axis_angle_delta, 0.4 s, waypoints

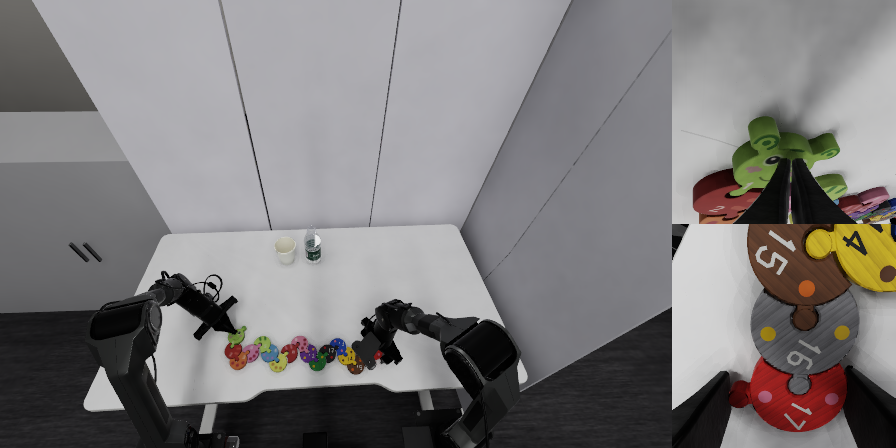R 226 -159 15, -5 7 -100, 83 57 0, 61. L 303 268 27, -19 -51 -84, 67 -69 27, 0. Camera -81 -15 880, 69 -4 -72, -5 -100 1

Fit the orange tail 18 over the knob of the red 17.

right position: 0.2 -0.2 0.0; rotation: 0.87 0.48 -0.04 0.5; gripper: 7.6
left position: -0.2 0.2 -0.4; rotation: 0.88 -0.44 -0.20 1.0
